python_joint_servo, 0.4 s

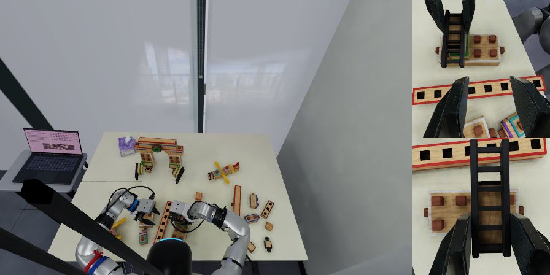R joints -83 -41 57 -5 67 70 18, 283 5 93, 14 46 -88, 96 -29 0, 31. L joints -89 74 -82 16 -53 -5 -85, 267 115 147, -21 -68 -70, -95 30 0, 40. Camera -62 -68 1000, 68 -4 -73, -3 -100 2
right.servo_j([-1.447, -0.716, 0.998, -0.090, 1.173, 1.217, 0.306])
right.gripper.move(0.031)
left.servo_j([-1.557, 1.292, -1.439, 0.283, -0.920, -0.092, -1.475])
left.gripper.move(0.040)

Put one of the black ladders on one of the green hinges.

right.servo_j([-1.437, -0.718, 1.004, -0.095, 1.162, 1.206, 0.310])
right.gripper.move(0.000)
